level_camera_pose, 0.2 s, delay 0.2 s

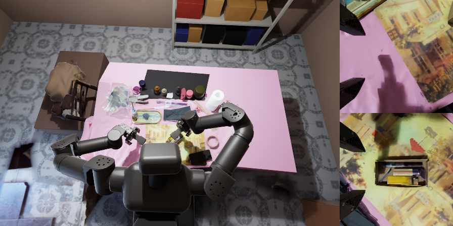R 99 1212 287, 0 100 -1, -70 0 71, 79. L -260 1206 229, 1 100 0, -52 0 -85, 87. Camera 1295, 0 94 33, 100 0 0
R525803322500600499430500571079 L435801307501600500448500415087

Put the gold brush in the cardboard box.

R531803328500600500431500572080
